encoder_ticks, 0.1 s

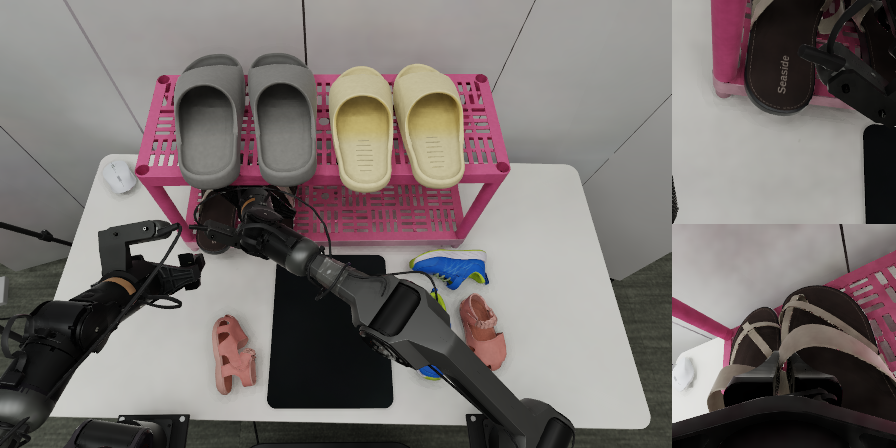R joints 54 150 -132 -46 42 -80, 472 158 122, 76 22 -61, -13 -87 -47, 6. L joints -8 56 -34 -5 31 -13, 262 262 220, 64 -13 -76, 7 -97 22, 98. Camera 2 -3 866, 46 -1 -89, 0 -100 1
2657,3754,541,1522,2524,1134,6,1954,2691,1667,1986,2402,1902,98

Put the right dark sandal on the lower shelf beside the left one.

2655,3759,538,1523,2526,1134,0,1954,2691,1667,1986,2402,1902,100
